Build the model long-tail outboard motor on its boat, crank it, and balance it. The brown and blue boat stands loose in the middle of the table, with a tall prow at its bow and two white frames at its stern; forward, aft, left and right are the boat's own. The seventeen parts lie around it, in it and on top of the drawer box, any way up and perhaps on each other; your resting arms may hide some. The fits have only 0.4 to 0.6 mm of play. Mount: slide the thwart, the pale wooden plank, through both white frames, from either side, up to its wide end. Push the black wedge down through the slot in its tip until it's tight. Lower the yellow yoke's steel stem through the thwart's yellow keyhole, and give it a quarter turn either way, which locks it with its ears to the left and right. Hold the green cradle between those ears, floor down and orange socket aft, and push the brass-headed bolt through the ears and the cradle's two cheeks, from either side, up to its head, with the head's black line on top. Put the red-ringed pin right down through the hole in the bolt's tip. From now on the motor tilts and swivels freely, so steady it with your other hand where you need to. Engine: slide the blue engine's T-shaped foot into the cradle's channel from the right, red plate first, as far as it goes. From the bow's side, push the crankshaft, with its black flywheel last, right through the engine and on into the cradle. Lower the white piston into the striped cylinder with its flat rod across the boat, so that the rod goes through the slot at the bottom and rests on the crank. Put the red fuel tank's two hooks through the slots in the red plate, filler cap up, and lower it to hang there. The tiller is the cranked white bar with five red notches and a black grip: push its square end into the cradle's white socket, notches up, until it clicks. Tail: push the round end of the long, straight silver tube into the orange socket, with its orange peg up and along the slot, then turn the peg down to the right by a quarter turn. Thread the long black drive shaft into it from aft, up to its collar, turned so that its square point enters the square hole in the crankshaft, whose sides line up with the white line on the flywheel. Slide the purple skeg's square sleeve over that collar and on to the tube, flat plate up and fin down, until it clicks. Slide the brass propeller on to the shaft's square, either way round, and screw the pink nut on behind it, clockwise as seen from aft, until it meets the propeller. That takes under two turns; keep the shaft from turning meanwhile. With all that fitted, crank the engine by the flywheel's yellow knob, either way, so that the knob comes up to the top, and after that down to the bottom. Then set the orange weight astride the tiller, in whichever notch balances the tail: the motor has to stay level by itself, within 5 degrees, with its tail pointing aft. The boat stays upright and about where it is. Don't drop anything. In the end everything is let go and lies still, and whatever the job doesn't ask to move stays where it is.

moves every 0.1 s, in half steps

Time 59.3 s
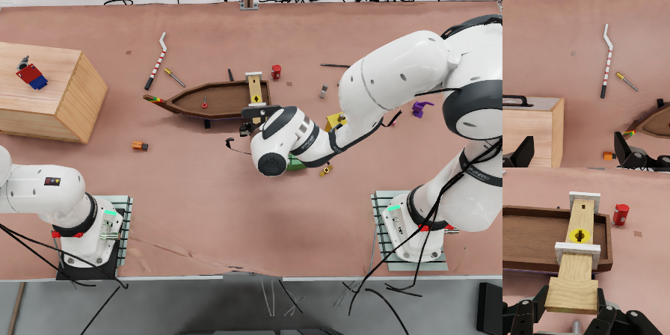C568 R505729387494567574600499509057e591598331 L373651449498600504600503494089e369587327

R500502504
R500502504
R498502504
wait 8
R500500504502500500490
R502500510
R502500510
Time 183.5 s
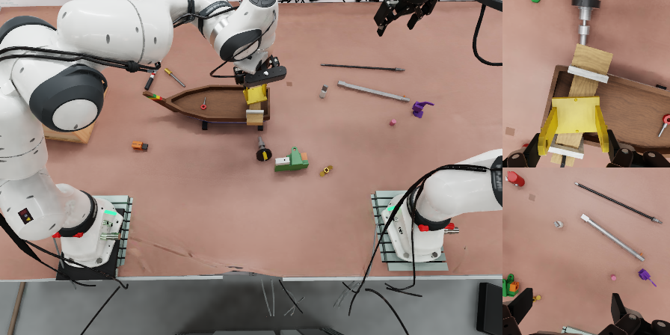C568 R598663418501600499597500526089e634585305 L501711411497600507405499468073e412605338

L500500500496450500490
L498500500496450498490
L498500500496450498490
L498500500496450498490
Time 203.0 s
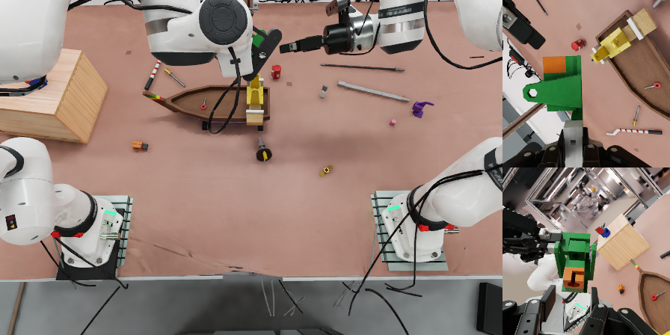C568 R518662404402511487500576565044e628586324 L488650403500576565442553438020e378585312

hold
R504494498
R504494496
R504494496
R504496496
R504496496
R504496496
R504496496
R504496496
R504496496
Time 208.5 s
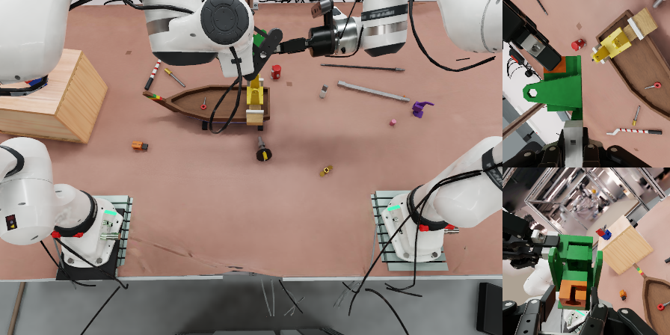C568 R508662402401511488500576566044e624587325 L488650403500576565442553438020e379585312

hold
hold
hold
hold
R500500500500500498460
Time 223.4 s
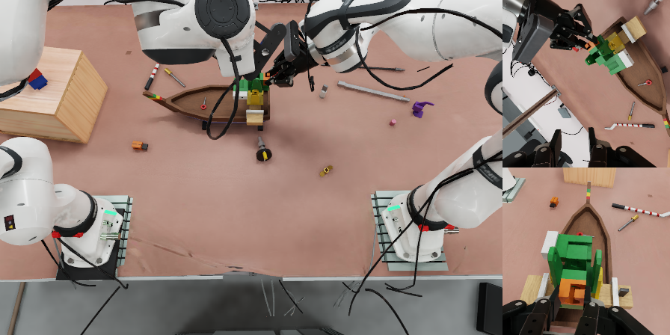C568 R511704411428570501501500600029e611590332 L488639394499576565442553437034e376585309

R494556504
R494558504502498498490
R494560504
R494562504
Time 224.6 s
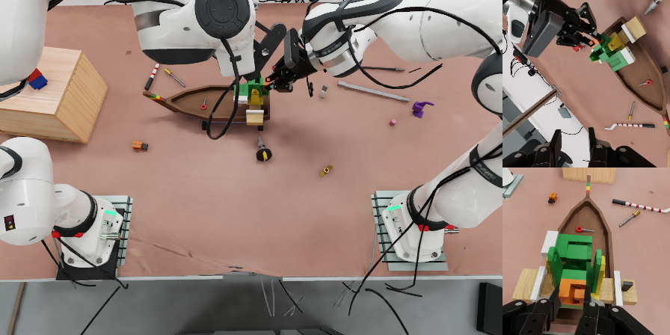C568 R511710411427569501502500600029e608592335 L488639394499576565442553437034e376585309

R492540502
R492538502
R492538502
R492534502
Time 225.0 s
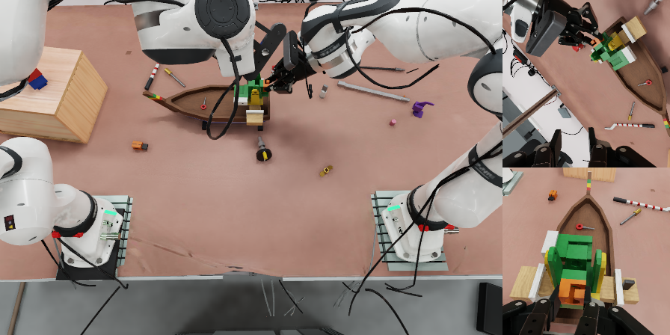C568 R511713411428569501501500600029e607593336 L488639394499576565442553437034e376585309

R494524504
R494510504
R496496504
R498486504
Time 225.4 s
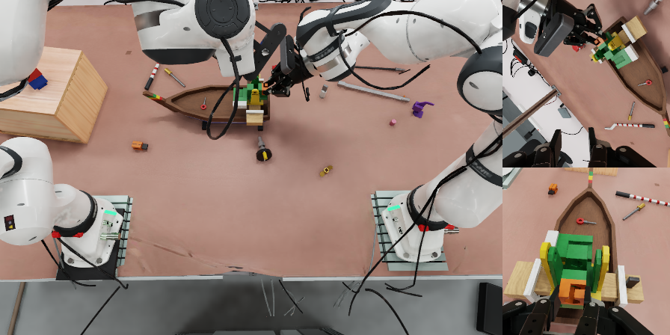C568 R510717411429571500500500600029e605594338 L488639394499576565442553437034e376585309

R502486504
R502486504
R502486504
R502488504
R502488502
R504488502
R504490502
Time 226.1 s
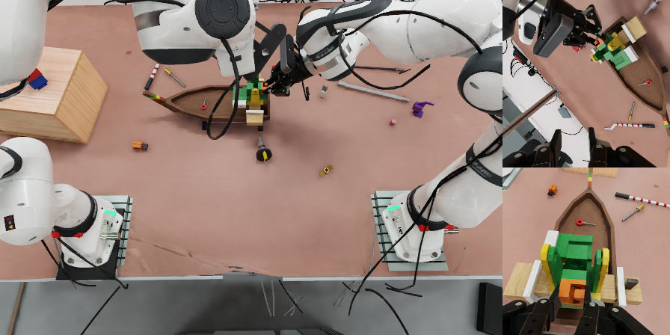C568 R509716411429570501500499600029e605594337 L488639394499576565442553437034e376585309

R504492500
R504494500
R504494500
R504494500
R504496500
R504498500
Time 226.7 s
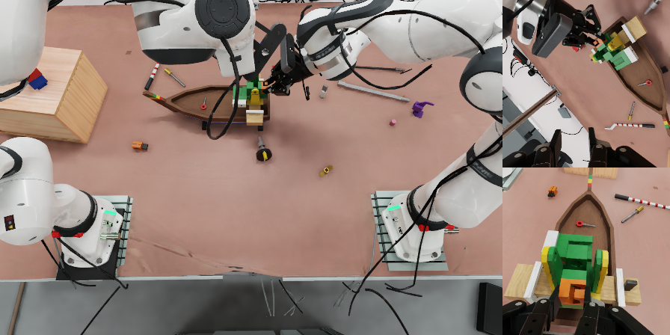C568 R509715411429570501500499600029e605594337 L488639394499576565442553437034e376585309

R504500502
R504502502
R504504502
R504504502
R504504500
R504504500
R504504500498498498490
R502504500
R502504500
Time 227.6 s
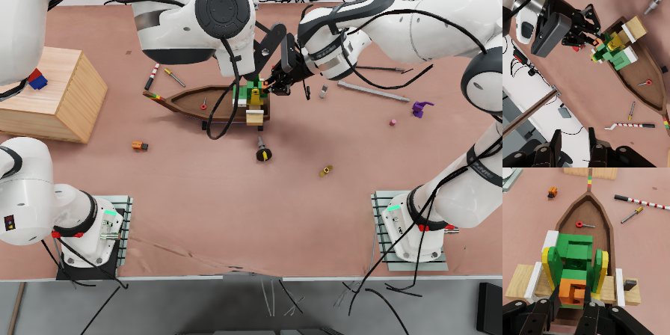C568 R510715411428570501500499600029e606594337 L488639394499576565442553438034e376585309

R502504500
R502504500
R502504500
R500504500
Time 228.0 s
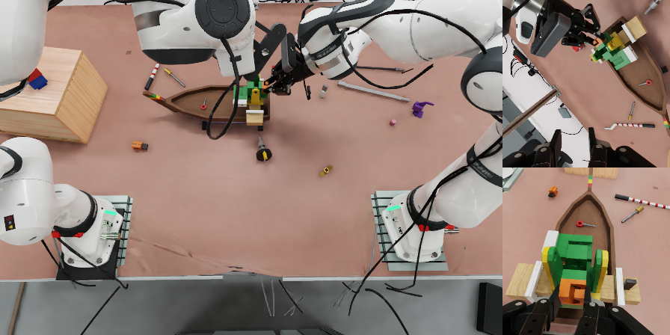C568 R510715411429570500500499600029e606594337 L488639394499576565442553438034e376585309

hold
hold
hold
R496502500
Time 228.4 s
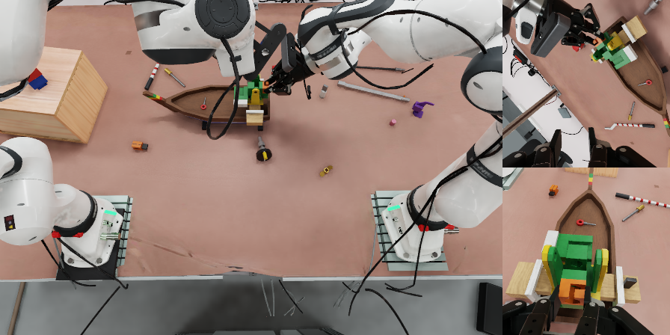C568 R510715411429571500500500600029e606594337 L488639394499576565442553438034e376585309

R496502500
R496502500
R496502500
R496502500
hold
R498502500498500502490
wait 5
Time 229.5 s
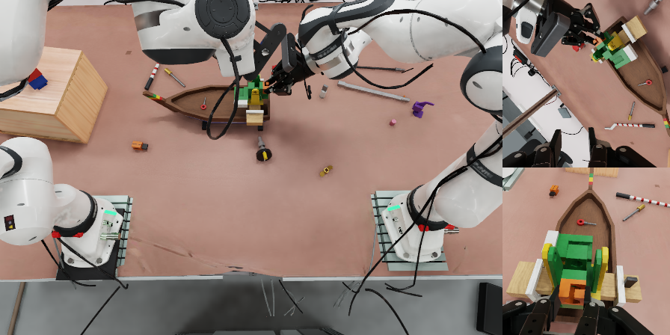C568 R511715411429570499500500600029e606594337 L488639394499576565442553438034e376585309

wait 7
R498500500500500498490
hold
hold
hold
hold
L488510512494486494511
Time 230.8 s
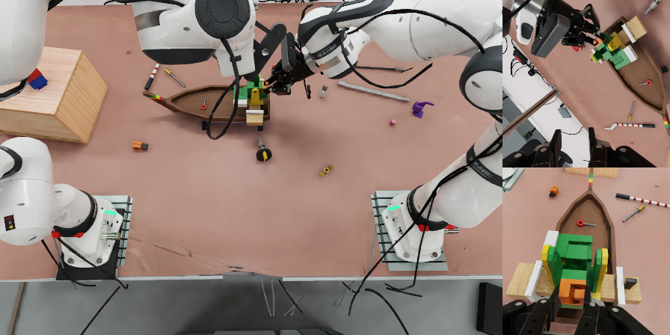C568 R510715411429570499500501600029e606594337 L488639394499576565442553438034e376585309

L477522523488472488511
L467532533485460483510
L463540535479454481500
L463538535477450479500
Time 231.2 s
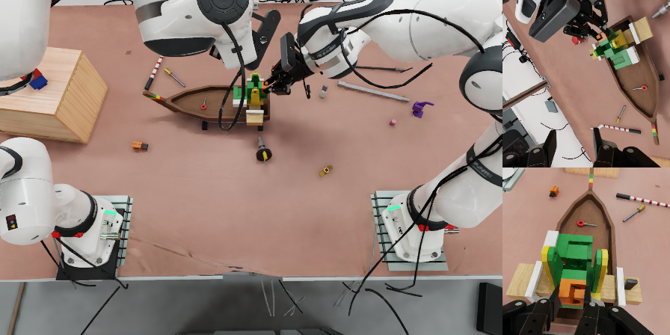C568 R510715411429570499499501600029e606594337 L483643400494579561460554426045e377585310

L465534535477450479500
L465530537479450479500
L463530537479448481500
L463528539479448481500
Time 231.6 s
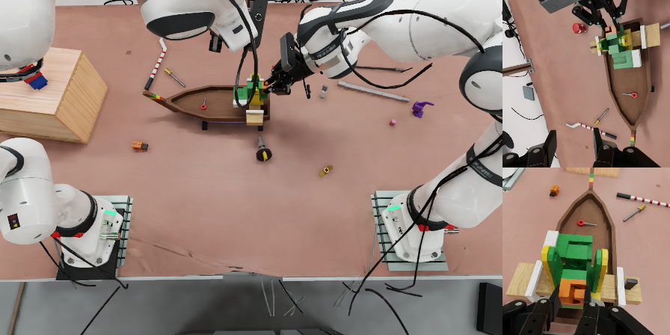C568 R510715411429571499499501600029e606594337 L477648406489584553482551416045e379586313

L463528539481448481500
L463526541481448481500
L461526541481448481500
L461526541481448481500
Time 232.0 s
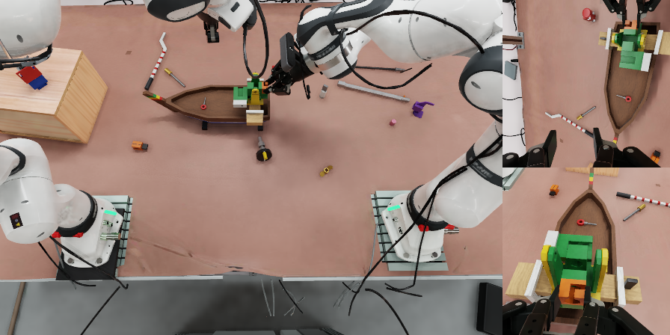C568 R510715411429571499499500600029e606594337 L470652413485589543510545411045e382586316

L460526543483448481500
L460528543483446481500
L461528541483446481500
L461530541483446481500
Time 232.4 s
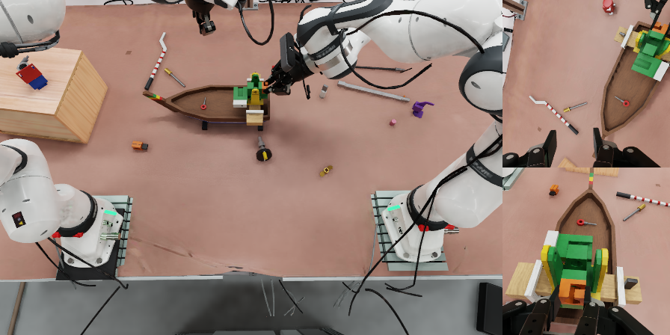C568 R510715411429571499499500600029e606594337 L462658422483593532541536416045e385588320

L460530543485446483500
L460532543485446483500
L460534543485446483500
L462536543485448483500
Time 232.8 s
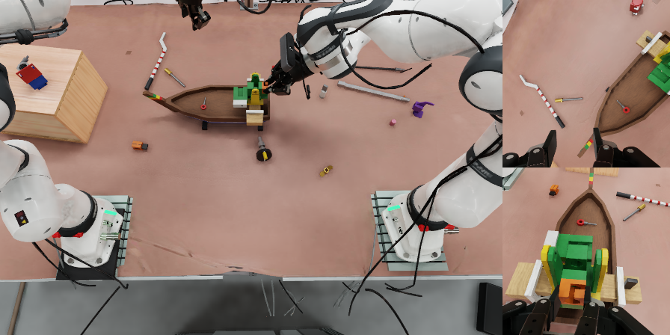C568 R510715411429571499499500600029e606594337 L455662429483596524562529427045e387589324

L460538543485446483500
L460540543485446483500
L462542543487446484500
L462544543487446486500
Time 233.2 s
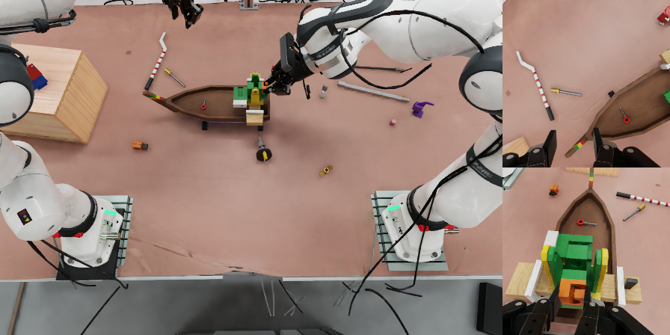C568 R510715411429571499499500600029e606594337 L445671437485598513583520448045e390591329

L464546543487446486500
L464550543487446486500
L464554545488446486500
L464558543488446486500
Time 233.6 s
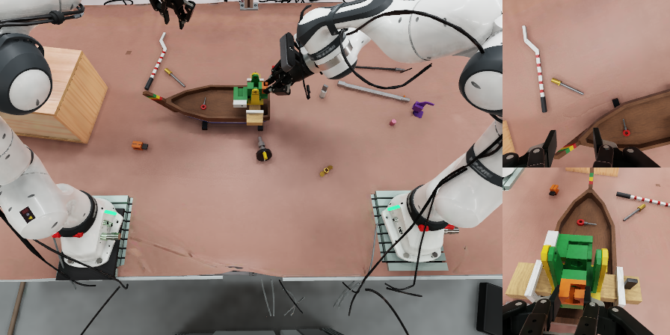C568 R510715411429571499499500600029e606594337 L437680444488599503595513473045e392594335

L466560543490448486500
L483542533492462488500
L483544531494464488500
L483548531492460488500
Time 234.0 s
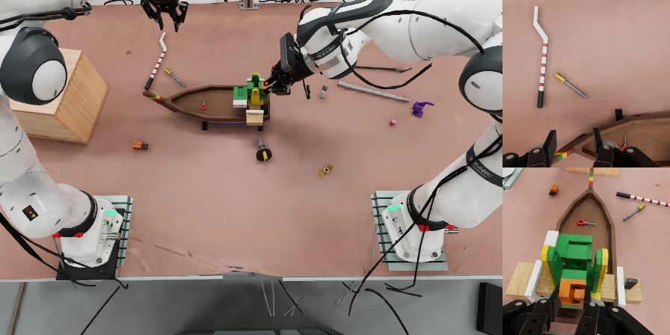C568 R510715411429571499499500600029e606594337 L431688448491600498599509491045e394597341

L489538526494466490500
L483546531494464490500e503522536
L481552533494462490500e503524540
L487546528494466488500
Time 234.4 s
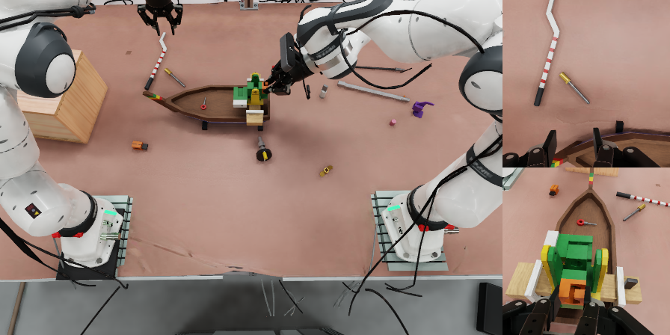C568 R510715411429571499499500600029e606594337 L425697453495600493599506512045e394600346

L485554527494464488500
L485560529494462488500
L491554526494464488500
L489560526494464490500
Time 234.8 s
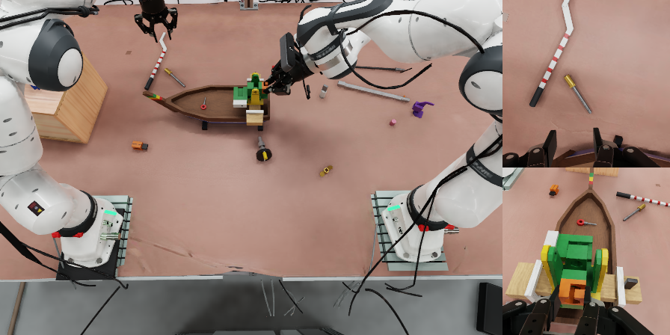C568 R510715411429571499499500600029e606594337 L420707456500599490595503530045e394604351

L487566528494462490500
L489560526494464490500
L485566527494464490500
L485570527494464490500
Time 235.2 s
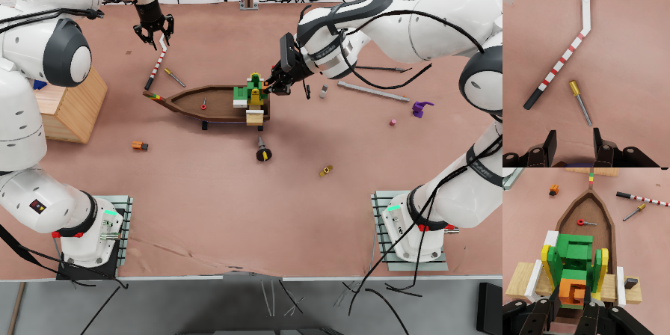C568 R510715411429571499499500600029e606594337 L416719458505599487589502546045e395609357

L485570527494464490500
L485574525494464490500
L487572526494464490500
L489566524494466490500
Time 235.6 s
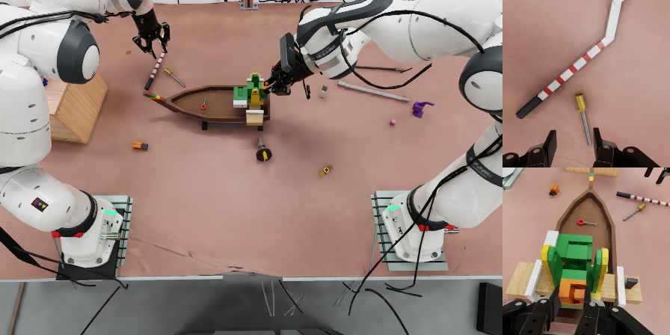C568 R510715411429571499499501600029e606594337 L410732460510598484579502561045e395614363

L495550522496474492500
L505540518498480492500
L515532515500486494500
L520524513502490494500
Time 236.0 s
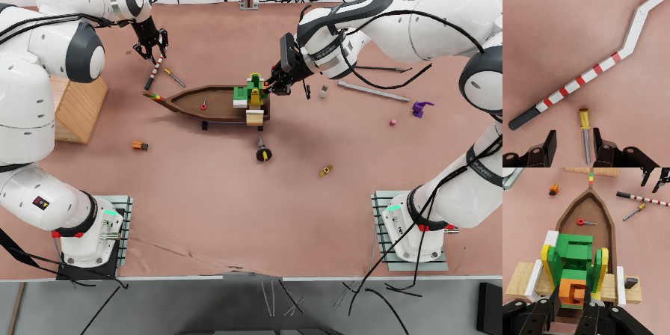C568 R510715411429571499499500600029e606594337 L408740461512598483573503568045e395619366

L520520511502492494500
L520514511502494494500
L516512509500494494500
L516510509500494494500
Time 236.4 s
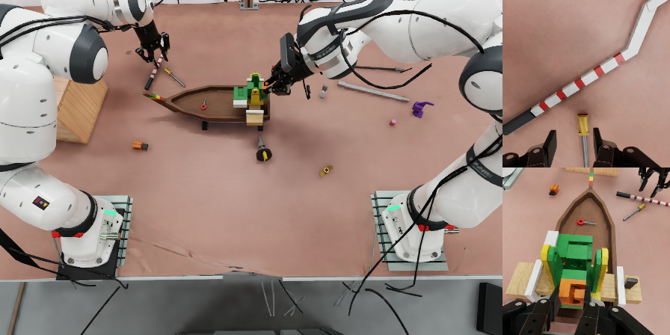C568 R510715411429571499499500600029e606594337 L408744461513598483572503569045e395620367

L516510511502494494500
L516510511502494494500
L516504511502494494500
L516500511502496494500
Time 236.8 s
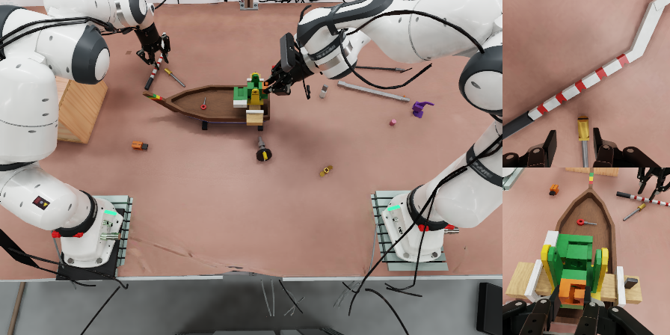C568 R510715411429571499499500600029e606594337 L408746461513598483571503570045e396622368

L516494511502496494500
L516492511502496494500
L516490511502496494500
L516490511502496494500
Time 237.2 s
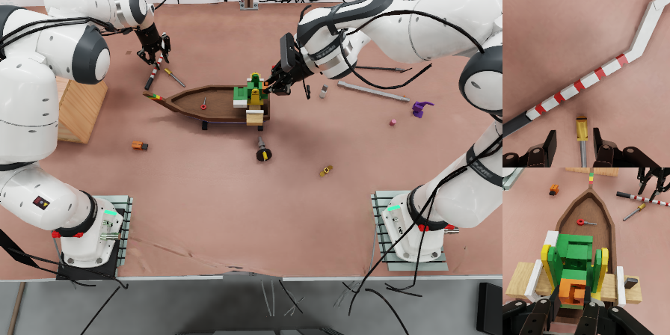C568 R510715411429571499499500600029e606594337 L409747461514598483571503571045e396622368

L512492510502498494500
L508494506
L502498502
hold
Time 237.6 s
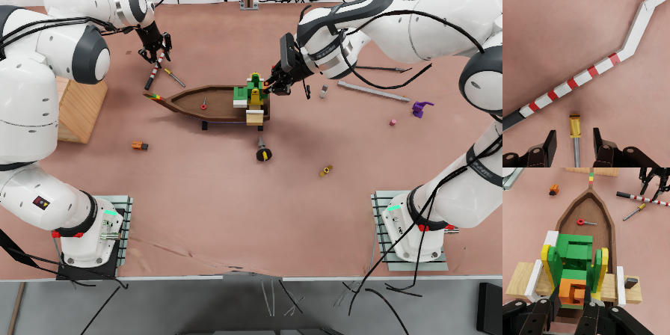C568 R510715411429571499499500600029e606594337 L411746463516597484569500572045e396622368

hold
hold
L500516494
L502528492
L502532490
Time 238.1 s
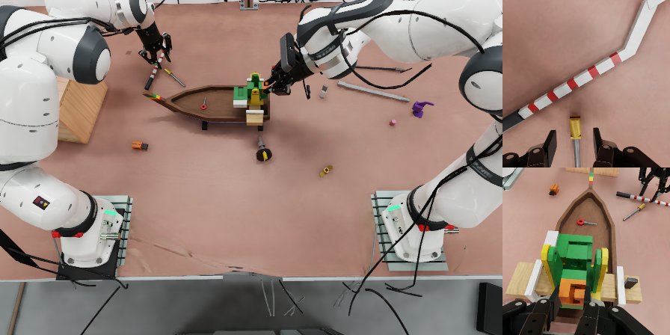C568 R510715411429571499499500600029e606594337 L411747462517597484570500572045e396623369

L504534490
L506530490
L506524490
L506520492
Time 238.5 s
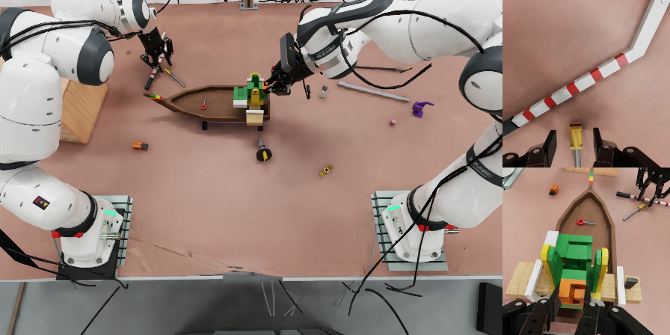C568 R510715411429571499499500600029e606594337 L411752462516597484570501572045e397625370

L506516492
L506516492
L506518492
L506514492
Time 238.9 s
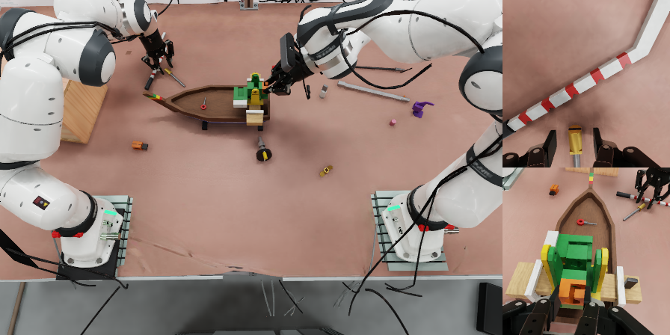C568 R510715411429571499499500600029e606594337 L411754461516597484570500572045e397626370

L506510492
L504506492
L504502494
L502500494
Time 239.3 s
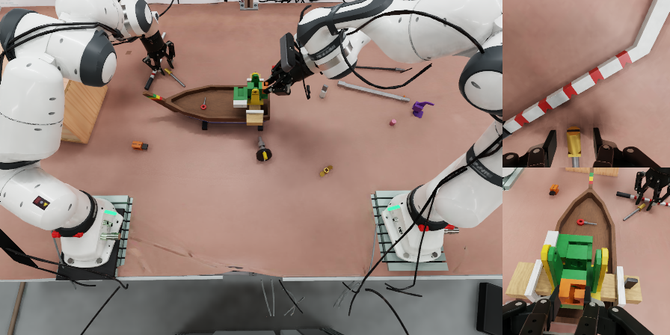C568 R510715411429571499499500600029e606594337 L412755461516597484570500571045e397626371

L500500492
L500500492
L500498494
L500496494
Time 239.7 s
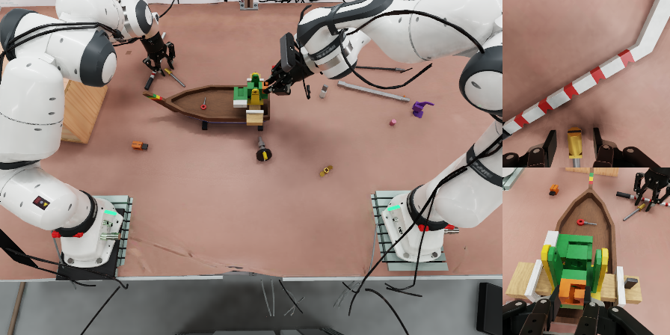C568 R510715411429571499499500600029e606594337 L412756461516597484570500571045e397626370

L500494496
L500494498
L502492498
L502492498
L502494496
L500496496
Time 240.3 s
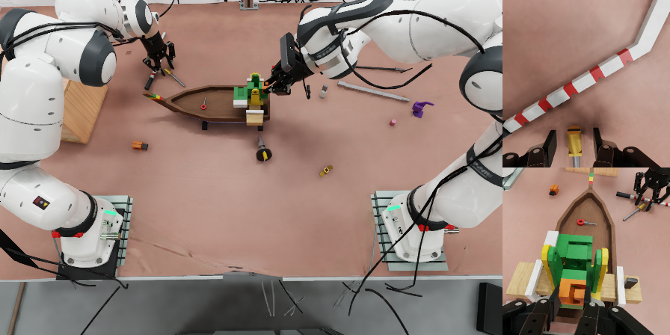C568 R510715411429571499499500600029e606594337 L412755461516597484570500571045e397626370

L500498496
hold
hold
hold
hold
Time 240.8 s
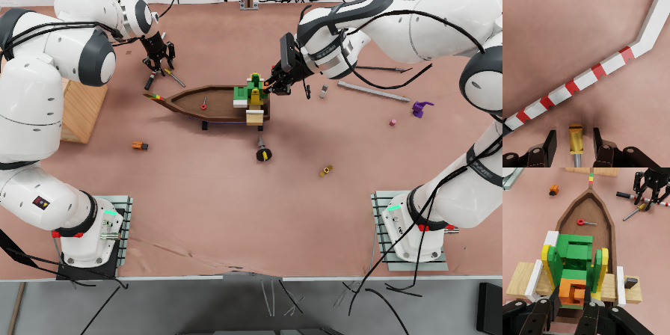C568 R510715411429571499499500600029e606594337 L412755460516597484570500571045e397625370

L498500502500498502460
L498500502500498502460
L498500502500498502460
L498500502500498502473
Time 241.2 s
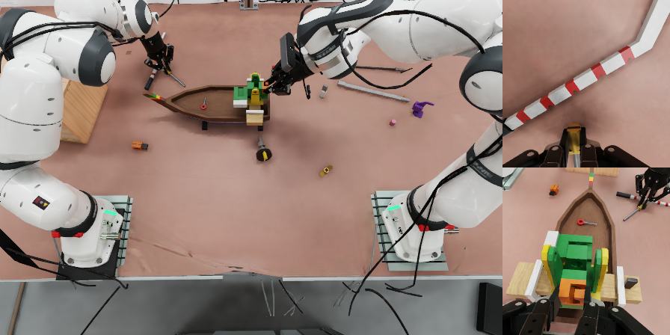C568 R510715411429571499499500600029e606594337 L412755460516597484570500571015e397625370

L498500502500498502485
L498500502500498502485
L498500502500498502485
hold
